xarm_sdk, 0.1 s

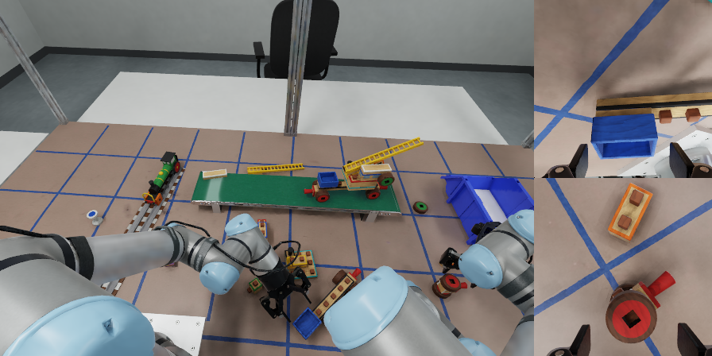R 253 -490 112, 7 -5 -100, -51 -86 1, 73. L 141 -26 81, -41 -56 -72, 63 -75 22, 72. Camera -110 57 897, 67 3 -74, 6 -100 1
right.set_servo_cartesian([252.7, -490.4, 112.3, 179.3, -4.8, -30.9])
right.set_gripper_position(705)
left.set_servo_cartesian([140.7, -25.5, 80.9, 162.9, 41.3, 28.7])
left.set_gripper_position(695)

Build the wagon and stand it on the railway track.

right.set_servo_cartesian([252.5, -490.3, 112.2, 179.3, -4.8, -31.0])
right.set_gripper_position(700)
left.set_servo_cartesian([136.0, -22.9, 82.9, 163.8, 44.1, 33.5])
left.set_gripper_position(694)
